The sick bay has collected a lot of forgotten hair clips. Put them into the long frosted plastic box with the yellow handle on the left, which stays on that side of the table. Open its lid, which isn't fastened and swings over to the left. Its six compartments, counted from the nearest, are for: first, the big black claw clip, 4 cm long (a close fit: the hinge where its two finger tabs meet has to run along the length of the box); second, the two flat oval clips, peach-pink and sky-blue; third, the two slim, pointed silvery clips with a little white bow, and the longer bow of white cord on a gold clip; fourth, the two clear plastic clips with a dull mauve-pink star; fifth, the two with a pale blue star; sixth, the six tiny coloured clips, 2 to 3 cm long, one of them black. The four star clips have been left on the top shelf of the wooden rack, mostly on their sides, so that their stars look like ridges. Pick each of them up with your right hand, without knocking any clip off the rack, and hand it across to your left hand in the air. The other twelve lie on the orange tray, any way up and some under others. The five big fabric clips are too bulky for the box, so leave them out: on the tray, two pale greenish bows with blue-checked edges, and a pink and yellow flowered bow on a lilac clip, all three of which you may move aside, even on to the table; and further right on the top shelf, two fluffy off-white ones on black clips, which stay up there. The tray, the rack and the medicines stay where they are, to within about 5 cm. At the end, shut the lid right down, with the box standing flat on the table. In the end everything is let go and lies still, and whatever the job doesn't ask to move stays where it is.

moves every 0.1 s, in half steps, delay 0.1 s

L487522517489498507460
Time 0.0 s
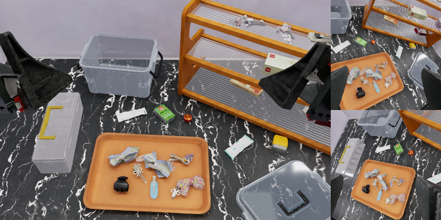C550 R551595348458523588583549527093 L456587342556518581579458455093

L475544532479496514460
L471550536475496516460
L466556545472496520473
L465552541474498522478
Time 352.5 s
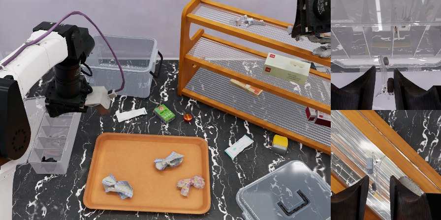C550 R580611406485569571598501520026 L428663384479598500497499400022

R499506486 L498552506
R499508486 L498550504
R499508486 L498542500
R499508484 L498540496494498502500
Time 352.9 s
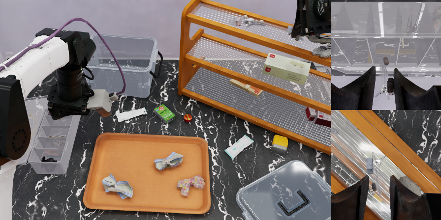C550 R580611406485568572598501520026 L428665386479598502497502400022

R499508484498498498495 L495538492492498503514
R499508484496498498495 L495538490492498503505
R499508484496498498495 L495538488490498503500
R499508488496498498495 L497538488490498503495
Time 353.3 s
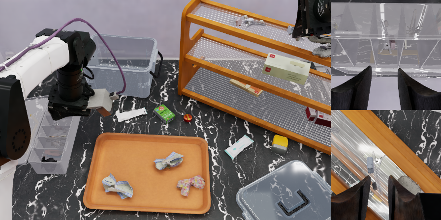C550 R580611405485567572598500521022 L429666387480598503497503400030

R497508488496498498495 L497532490492498503500
R497508490496500500495 L498528494492498503500
R498508494496500500495 L498522496
R500508496496500500495 L498512498
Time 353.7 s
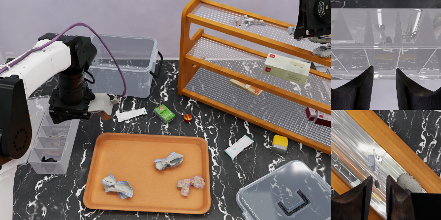C550 R580611404485568572598499521017 L428669385479598500498500400027

R500508496496500500495
R500508496496500500495
R500508496496500500495
R500508496496500500508
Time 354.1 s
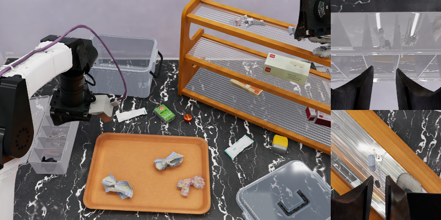C550 R580611404485568572598499521015 L428670385479598499498499400027

R500508496
R500506496 L500492504
R500506496 L500488506
R500506496 L501478508
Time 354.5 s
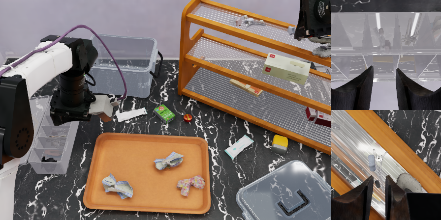C550 R580611404485568572598499521015 L428670385479598499498499400027

R500506496 L501470510
R500506496 L500458506
R500506496 L500450502
R502506498 L500460496
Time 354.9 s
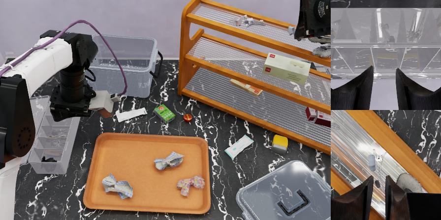C550 R580611404485568572598499521015 L429667387479598500498500400027

R500506498 L499462492
L499466490
L499464492
L500464494
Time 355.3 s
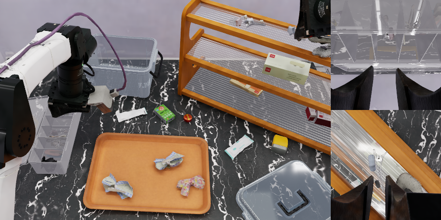C550 R580611404485568572598499521015 L429663387479598500498500400027

L498466494
L500466494
L500468494
L500470494
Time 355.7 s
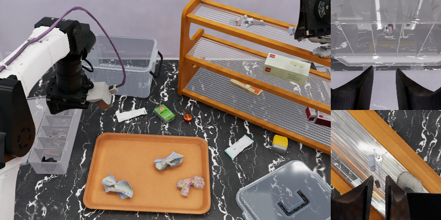C550 R580611404485568572598499521015 L429659387479598500499500400027

R500502504 L500476494
L500482496
R502504502 L500484498
R502504504 L500488498
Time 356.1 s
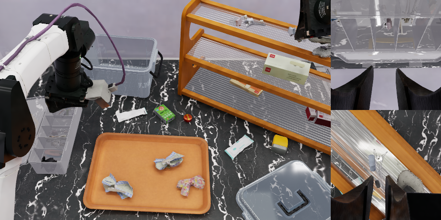C550 R580611403485569571598499521015 L428658386479598499499499400027

R500504504 L500488498
R500504504 L500488500
R500504504 L500488500
R500504504 L500490500
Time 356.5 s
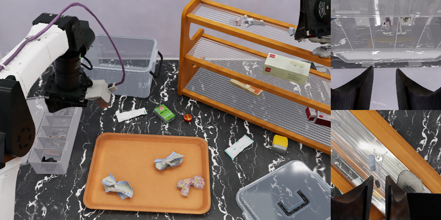C550 R580611403485569571598499521015 L428657386478598499499499400027

R500504504 L500494498
R500504504 L500498498
R500504504
R500504504
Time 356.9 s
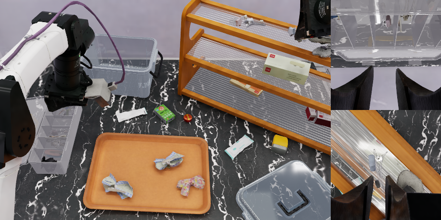C550 R580611403485569571598499521015 L428656386478598499499499400027

R500504504
R500486498504500500500
R499468490508500499500
R499440482516500501500
R500412472522500500500
R498402470524500500500
R496378454532498497500
R493352442542498497500
R494354450544498496500
R494352456546498496500
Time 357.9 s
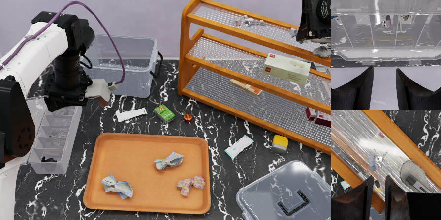C550 R579608399485569571598500521015 L428656386478598499499499400027

R493370464546494494500
R491394469544492492500
R487406469543490490500
R486398475549488490500
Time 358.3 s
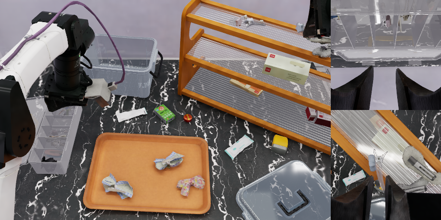C550 R579602393485566574597497522015 L428656386478598499499499400027

R482386479555486488500
R480384482557484487500
R472390480559482485500
R464394477559480485500
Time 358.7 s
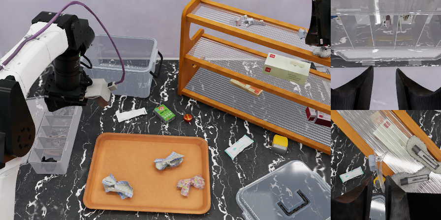C550 R578601387485562577596491526015 L428656386478598499499499400027

R452400474561478483500
R446400472563478483500
R443402468567476481500
R445402466569478480500
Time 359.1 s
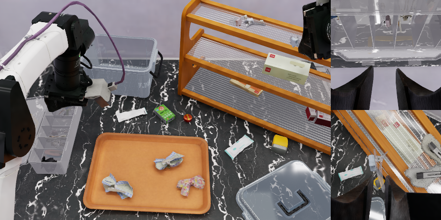C550 R571603381479556580592483535015 L428656386478598499499499400027

R447402468571478480500 L523482490501500486513
R448402472571480480500 L549466480500500474513
R459400483565484485500 L556460477499500468510
R455408486563486487500 L572450472499500462500
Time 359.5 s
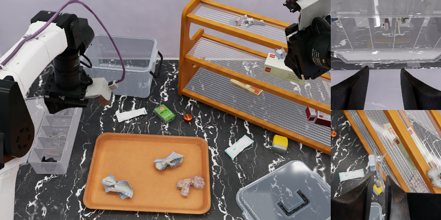C550 R563605375474549583586472543015 L430655385483599499499498400039

R451414486565484487500 L582444469500500456500
R455420486559486489500 L574454472499500460500
R449422484561486489500 L580454467498500456500
R443418489567486491500 L586452467498498452500
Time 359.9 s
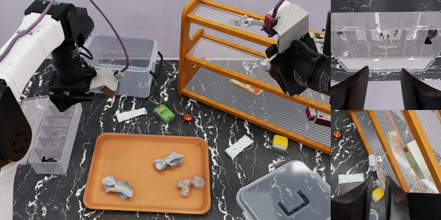C550 R556608371469543585578461548015 L439649381499600499498499400039

R451420492562488493500 L574460472499498458500
R445426492562486495500 L580458471498498456500
R444422501564488497500 L582458473498500456500
R442426499564488497500 L580462473497500458500
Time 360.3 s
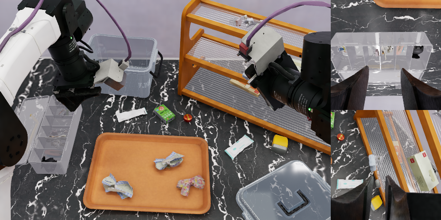C550 R546614369464536586569448551015 L449643377519598499498500400039

R434432497564486497500 L582462473494500456500
R436426501566488501500 L582460471492500456500
R432428501566486503500 L584458471492500454500
R426432500566486503500 L586454471492500454500
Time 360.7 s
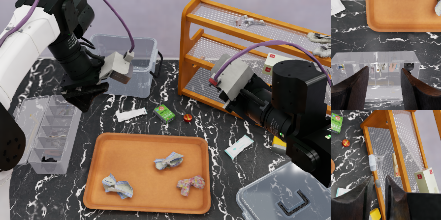C550 R536621367458531585559437552015 L457641374532595497497497400039

R424434502564486503500 L588452471494500452500
R422438502562484503500 L588450471494500452500
R446420504557490509500 L568460478495498462500
R448416504557490513500 L568464478495498462500
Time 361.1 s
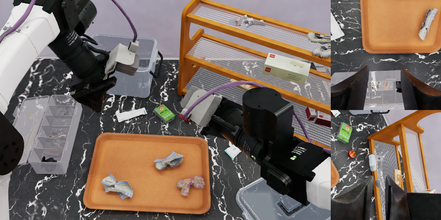C550 R523630366450525583544425549015 L468634369549587495497496400039

R442418503557490513500 L573470480495500460500
R426432498559484511500 L580468477494500456500
R442430497549488514500 L569470484497500462500
R444426497551488514500 L552474494498500470500
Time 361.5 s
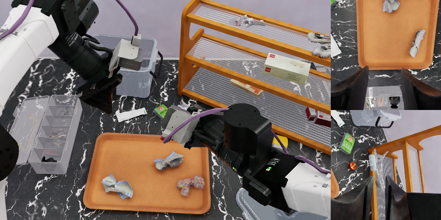C550 R513637366444521581534417545015 L475632365560580493497494400039

R442416497554488518500 L534482501498500478500
R429422494555484516500 L524490504499500484500
R443428491547488516500 L520492504499500488500
R453420492546490518500 L518494503499502488500
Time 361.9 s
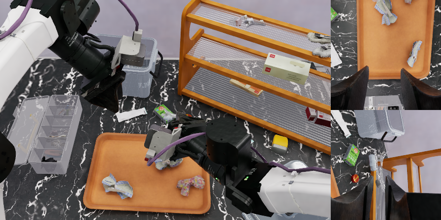C550 R504643365439517577525411539015 L477630365564577493497494400039

R459404495544492523500 L516494503499502490500
R459404495544492525500 L512496501499502492500
R463412495538492523500 L506498502
R467408495536492523500
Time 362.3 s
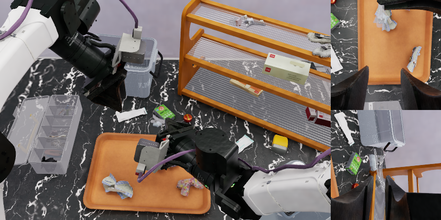C550 R500645365436514576521408534015 L479629365567574493496494400039

R471402494534494525500
R471400494534494525500
R471402494532492525500 L498504502
R471402494532492525500 L498504502
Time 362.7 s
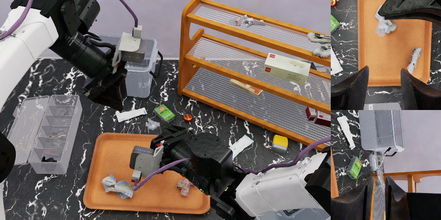C550 R497647364434512575517406530015 L479629365568573493496494400039

R472400496530494528500 L498504502
R474396496530494530500 L498504502
R478392496528494530500
R482388497527496532500
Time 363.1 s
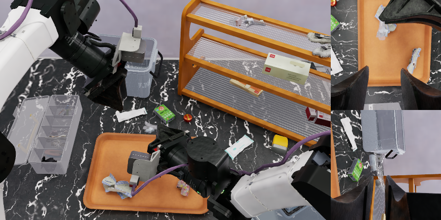C550 R496649364434512574515405529015 L479629365568573493496494400039

R484386497527496532500
R484386497527496532500
R484388497525496532500
R486394497525496530500
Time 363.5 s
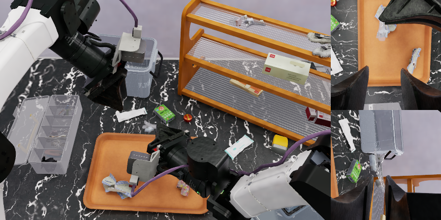C550 R495647364433509574517405527015 L479629365568573493496494400039

R488402499522498526500
R494416498518498523500
R498442500513500517500
R500472500507500509500
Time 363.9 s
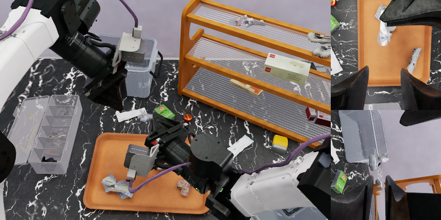C550 R493635364432495573527405519015 L479629365568573493496494400039

hold
R500510502
R500514502
R500516502
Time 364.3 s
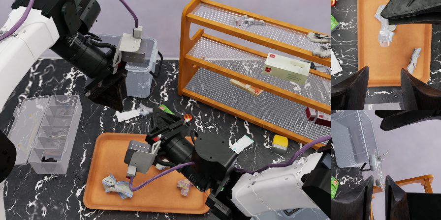C550 R493633364432492573529406517015 L479629366568573493496494400039

R500516502
R500514500
R500514502
R500514502
R500514500
R500514500
R500512500
R500510500
R500508500
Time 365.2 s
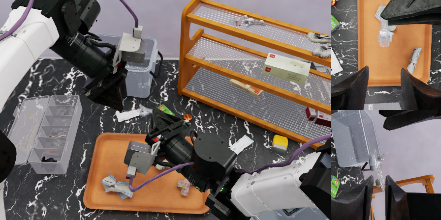C550 R493634364432493573528406517015 L479629366568573493496494400039

R500504500
R500504500
hold
hold
